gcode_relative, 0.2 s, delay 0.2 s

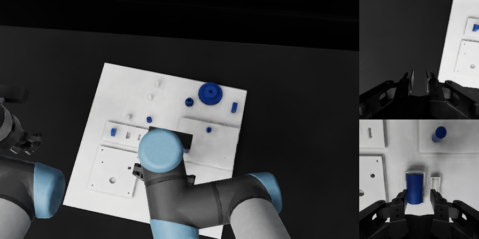R 437 6 65, 0 0 -100, -13 -99 0, 38. L 470 311 165, 0 0 -100, 0 -100 0, 21. Camera 248 -43 1069, 32 2 -95, 8 -100 0

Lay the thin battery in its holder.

T1 G91 G1 X-5.9 Y-43.1 Z-14.4 A0.0 B0.3 C0.9 S22.8
